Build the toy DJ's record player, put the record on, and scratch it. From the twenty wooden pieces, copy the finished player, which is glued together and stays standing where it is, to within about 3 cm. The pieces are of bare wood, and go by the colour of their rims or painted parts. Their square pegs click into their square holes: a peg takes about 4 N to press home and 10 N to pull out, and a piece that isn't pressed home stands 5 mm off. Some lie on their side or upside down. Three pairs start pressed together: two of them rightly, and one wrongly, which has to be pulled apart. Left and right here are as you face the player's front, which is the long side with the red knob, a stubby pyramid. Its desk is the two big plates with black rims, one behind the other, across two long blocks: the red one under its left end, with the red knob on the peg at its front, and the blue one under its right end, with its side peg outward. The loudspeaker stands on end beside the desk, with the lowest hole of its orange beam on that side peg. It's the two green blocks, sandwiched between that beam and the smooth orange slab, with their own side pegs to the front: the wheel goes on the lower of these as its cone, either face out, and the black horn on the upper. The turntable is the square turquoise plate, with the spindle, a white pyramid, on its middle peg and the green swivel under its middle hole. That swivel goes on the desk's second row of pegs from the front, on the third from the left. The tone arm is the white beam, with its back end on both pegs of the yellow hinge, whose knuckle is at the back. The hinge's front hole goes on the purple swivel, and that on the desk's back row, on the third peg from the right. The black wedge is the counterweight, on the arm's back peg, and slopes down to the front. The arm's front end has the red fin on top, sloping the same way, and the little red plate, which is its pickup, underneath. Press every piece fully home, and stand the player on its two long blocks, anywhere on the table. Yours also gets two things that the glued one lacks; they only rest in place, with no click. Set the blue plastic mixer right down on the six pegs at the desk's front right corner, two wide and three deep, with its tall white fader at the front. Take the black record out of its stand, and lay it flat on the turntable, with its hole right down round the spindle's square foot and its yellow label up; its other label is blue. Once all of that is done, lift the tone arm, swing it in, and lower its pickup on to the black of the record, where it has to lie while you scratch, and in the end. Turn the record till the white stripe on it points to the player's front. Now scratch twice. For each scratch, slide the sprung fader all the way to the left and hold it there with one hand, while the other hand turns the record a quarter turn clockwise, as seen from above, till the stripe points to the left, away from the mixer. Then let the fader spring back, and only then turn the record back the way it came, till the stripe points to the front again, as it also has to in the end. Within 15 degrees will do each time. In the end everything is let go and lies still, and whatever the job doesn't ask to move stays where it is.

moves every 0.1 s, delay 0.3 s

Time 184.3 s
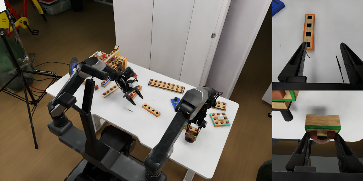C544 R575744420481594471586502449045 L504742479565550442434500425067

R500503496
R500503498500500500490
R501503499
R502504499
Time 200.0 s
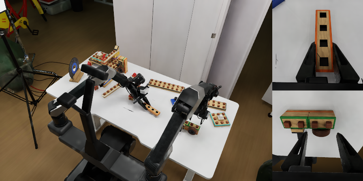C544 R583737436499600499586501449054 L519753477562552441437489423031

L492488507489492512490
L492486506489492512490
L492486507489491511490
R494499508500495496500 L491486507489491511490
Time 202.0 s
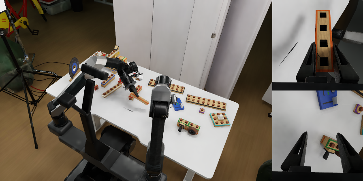C544 R547732464540583539591459496054 L500734482551555433536416458031

R462498509508489494500 L490491504490490512490
R462499509508490495500 L491491504491491511490
R463499508508490495500 L490490503491492511490
R462498506508490496500 L491493503492493510490
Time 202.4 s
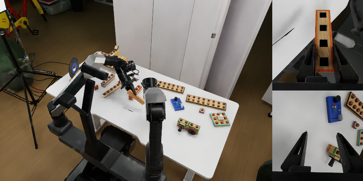C544 R533730469540573555587450503054 L496732482549554432556420477031

R462498504508491496500 L493493503493494508490
R462497501508491497500 L494493502494494507490
R462497499508491498500 L495493502494494506490
R464497497508491498500 L494492502494495506490
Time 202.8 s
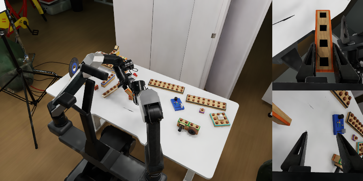C544 R518728472536562569583445506054 L492730482547553430569428492031

R465497496508492498500 L493494503494495507490
R470498494507493499500 L494495503494494507490
R474499494505494499500 L495495503495494507490
R480499494504495499500 L496494502497497504490
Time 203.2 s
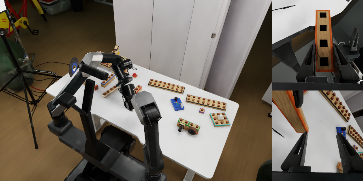C544 R504725473529552580581442508054 L490727482547552429577436503031

R481499495504495500500 L498497502
R485500495503496499500 L500498502
R487501495503497499500 L500499502
R490502496502498499500 L500499502
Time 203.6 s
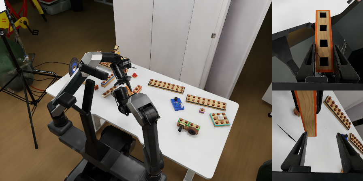C544 R495724471523545586581441509054 L489726482547552428581442510031

R491503496501498499500 L500499502
R492503498501498500500 L500499502
R493503499501498500500
R496504501
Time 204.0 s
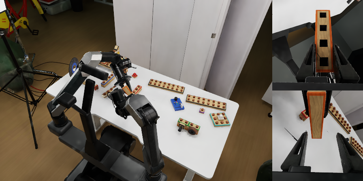C544 R491722470520541589580441509054 L489726483547552428580442510031

R498507504
R500508505
R502507506
R502504505
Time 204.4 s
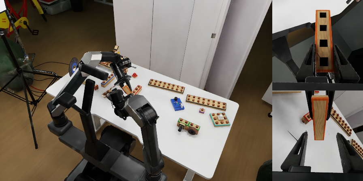C544 R489722471518540590581442509054 L489726483547552429580441510031

R502503502
R501503501
R501503500
R501503500
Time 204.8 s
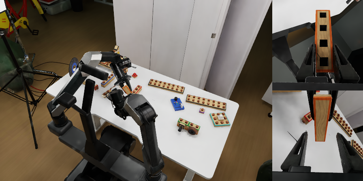C544 R489723472518540590580441510054 L489726483547552429580441510031

R501503500
R501503500
R501502500
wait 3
R503506508
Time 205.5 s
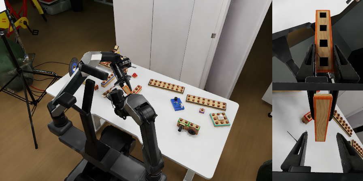C544 R489724472519540590580441510054 L489725483547552429580441510031

R505511515
R506514516
R505510514
R503506512
R502503510
R501502509
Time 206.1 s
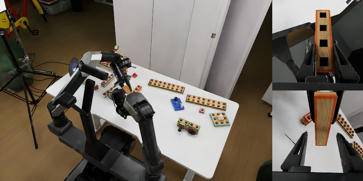C544 R491728478519541589580441510054 L489725483547552429580441510031

R501502508
R501501507
R501501507
R501501507
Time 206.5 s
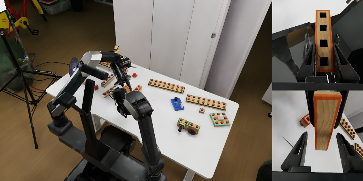C544 R492729481519541589580441510054 L489725483547552429580441510031

R501500505
R500500502
hold
hold
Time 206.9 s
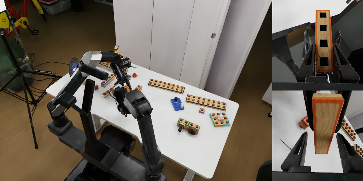C544 R492730483519541589580441510054 L489725483547552429580441510031

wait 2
R499499501501499500460
R500499501501499500460
R500500500500500500460
R501501499499500500470
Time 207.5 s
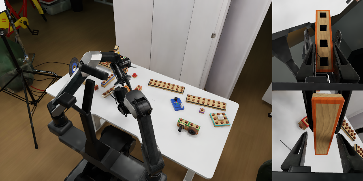C544 R492730483518540590580441510040 L489725483547552429580441510031

R501501499499500500470
R501501499500500500470
hold
hold
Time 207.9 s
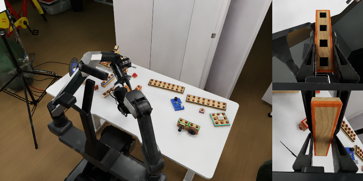C544 R492730484518540590580441510031 L489726483547552429580441511031

hold
hold
L500500500500500500520
L500500500500500500520
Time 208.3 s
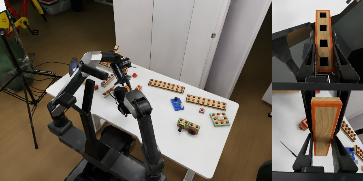C544 R492730484518539590580441510031 L489726483547552428580441510031

L500500500500500500516
R499499501
R499499501
hold
hold
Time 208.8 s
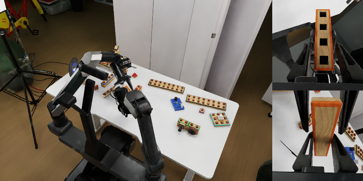C544 R492730483518540590580441510031 L489726483547552428580441510049

L499499502
L498498503
L498495510501500498500
L499494515502500497500
L494493523504499497500
L488492528506499498500
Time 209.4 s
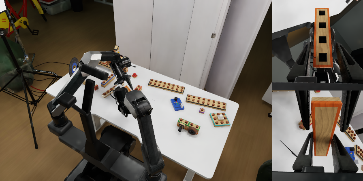C544 R492730483518540590580441510031 L488724484547552429579440509049

R498496492 L481497530509498500500
R497492484499500499490 L478503529511498501500
R511495483494500494490 L473506525511499503500
R525495488492501491490 L471505523511500503500
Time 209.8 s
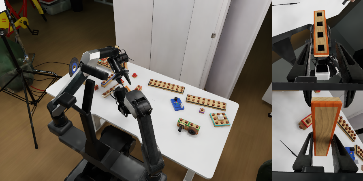C544 R492730483518540590580441510031 L484721494550556434577436504049

R536499492490502490490 L470506520511500504500
R538500494489502490490 L469508519511500504500
R539500495488502490490 L469508517511500504500
R538499495488502491490 L468508517510500505500
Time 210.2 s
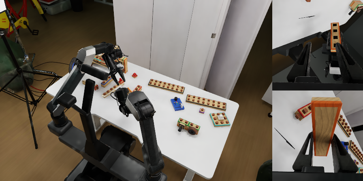C544 R499730477524548585573434517031 L473725504547568444580440494049

R538500495488502492490 L467508516509501506500
R537501495488501492490 L467509516509501506500
R537501494487501492490 L468510516509502506500
R537502493486501493490 L468509515509502506500
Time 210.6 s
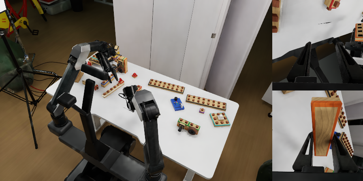C544 R514732475532559574563428529031 L461728511541579455583447483049

R537502492486501494490 L468509516508502506500
R537502491485501495490 L468509516508502507500
R536503489485501496490 L468509517507502508500
R536503489485501497490 L469509516507503507500
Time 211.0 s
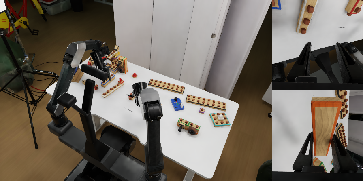C544 R528734472539569562555429545031 L448732518533588464586457473049

R535504487484500498490 L469509518506503508500
R535504486484500499490 L469509518506503508500
R534503483485500501490 L469509518505503508500
R533503482485500502490 L469508518505503508500
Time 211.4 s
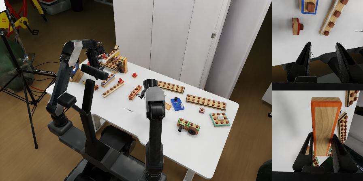C544 R541735467541579546551438560031 L436736525521594473589470465049

R533501481485499502490 L470508517504503509500
R533501481484499503490 L471508516503503509500
R532501480485500505490 L474508513502502507500
R531501480486499506490 L477506511501502506500
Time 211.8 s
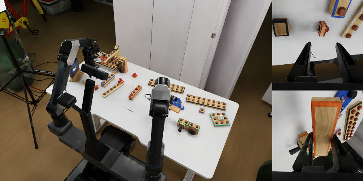C544 R553736460539588528549454574031 L423739532509598481589484458049

R530501480487499507490 L481505509501502505500
R529501482488500508490 L484506507501502505500
R525502485490500507490 L486505506500501504500
R522502487492500507490 L488505505500501503500
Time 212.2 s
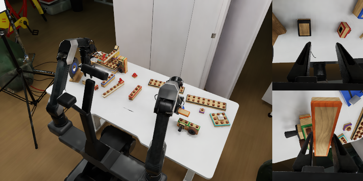C544 R565737452531594511549474583031 L414741537500599483589493455049

R517502489493499506490 L490506504500501503500
R516503490495500505490 L491505503500501503500
R511504491496500505490 L493505502
R509503491496500505490 L494507502500501502500
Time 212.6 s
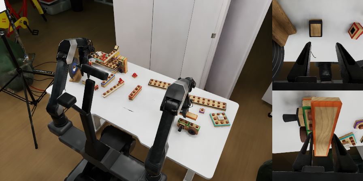C544 R573737447522597499550490586031 L409742540495599485588497453049

R507503493497500504490 L495508501
R506504494498500503490 L497509499
R504505494 L498509499
R502506495 L498508499
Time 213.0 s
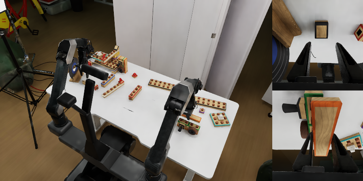C544 R577739444516599494550497587031 L408744541493599486588499452049

R499507495 L498506499
R498507495 L499504498
R498506495 L499502499
R498506495
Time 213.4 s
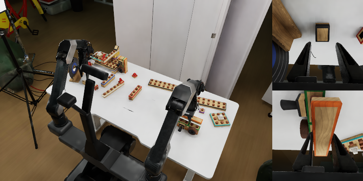C544 R578741443515599493550498587031 L407746541493599485588499452049

R498503496
R499500497
R500498499
hold
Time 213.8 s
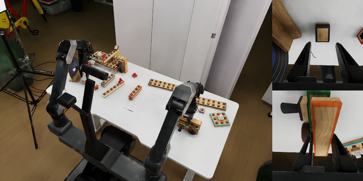C544 R578744442514599493550499587031 L407746541493599485588499452049

hold
hold
hold
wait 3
R498498499500500501490
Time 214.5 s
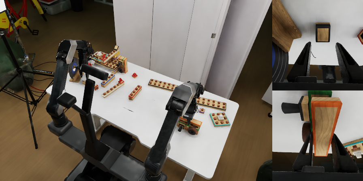C544 R578744441514599493549499587031 L407747540492599485588500452049

R497496498500501502490
R498499498
R500502499
R500503499
R500502499
hold
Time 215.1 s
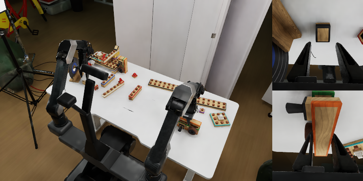C544 R577743441513599493550500587031 L407747540492599485588500452049

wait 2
R499502500501501500490
R499503500502501500490
R499504500
R499504499
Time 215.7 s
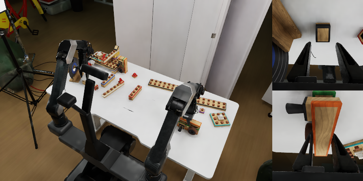C544 R577744440512599493550500587031 L407747540492599485588500452049

R499503499
R499503500
R499503500
R499503500
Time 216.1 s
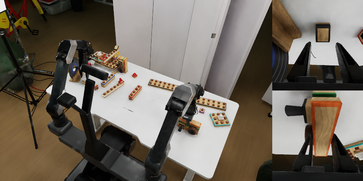C544 R576745440513599494550498586031 L407747540492599485588500452049

R499503500
R499502500
hold
hold
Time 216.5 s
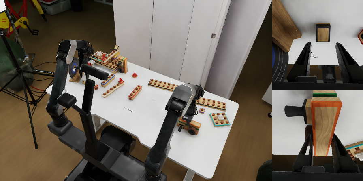C544 R576746440513599495550498586031 L407747540492599485588500452049

R499501500499500501518
R499501500499500501518
R500500500500500500515
hold
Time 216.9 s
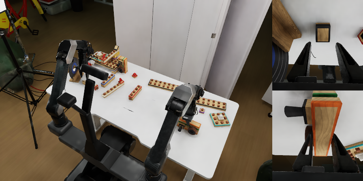C544 R576746440512599494550499586033 L407747540492599485588500452049

hold
hold
hold
R500498500
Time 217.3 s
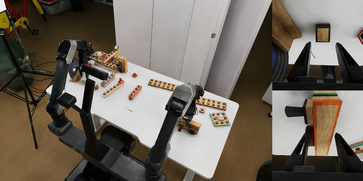C544 R576746440512599494550499586048 L407747540492599485588500452049

R500496500
R500487501
R499478502
R500484503
R501493503
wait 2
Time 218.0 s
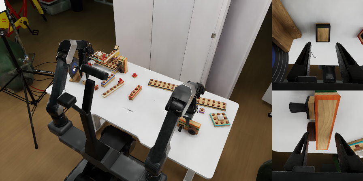C544 R576740440512599494551499586048 L407747540492599485588500452049

hold
R499500500500500500467
R499501501500500500467
R499504501500500500479
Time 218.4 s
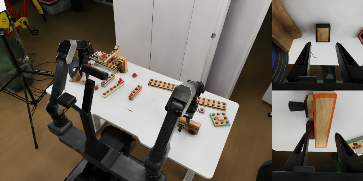C544 R576740440512599494551499586048 L407747540492599485588500452049

R500506500500500500495
R498509498499500501500
R497510497498500502500
R497511497498500502500
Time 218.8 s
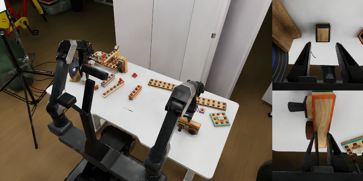C544 R576741441512599495551498586015 L407747540492599485588500452049

R497512497498500502500
R497510497498500502500
R496513496496500503500
R494516494495500504500
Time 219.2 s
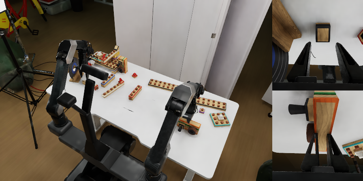C544 R576742440512599494551499586015 L407747540492599485588500452049

R493519493494500505500
R492521492493500506500
R491523490493500507500
R490525489492500508500
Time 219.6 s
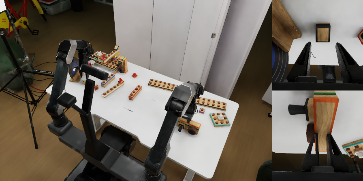C544 R576743440512599494551499586015 L407747540492599485588500452049

R490524489492500508500
R489524489491500508500
R487526487491500509500
R486529486490500510500
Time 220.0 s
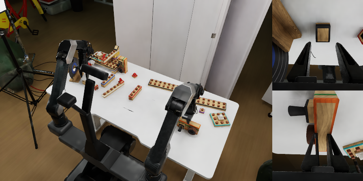C544 R575744440511599494551500586015 L407747540492599485588500452049

R486530485489500510500
R486530485489500510500
R486530485489500510500
R500500500500500500500
hold
R499503498
R498503498
R499494499 L500509500500500501508
R499487499 L501517501500501501508
R501487501 L501517499499501500505
R501489502 L500514498
R500490501 L500512499
R500491501 L500510499
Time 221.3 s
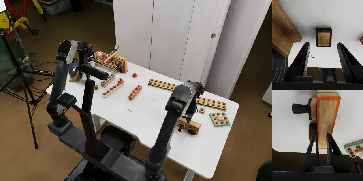C544 R575740440510599492551502586015 L407752541492599485587500452056

R500493501 L500509498
R500493501 L500508498
R500494501 L500507499
R500497501 L500507499
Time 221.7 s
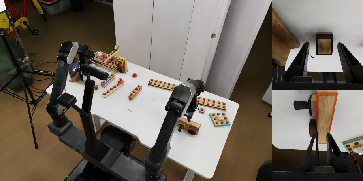C544 R575737440510599492551502586015 L407755541492599485587500451057

L500507499
L500504499
hold
hold
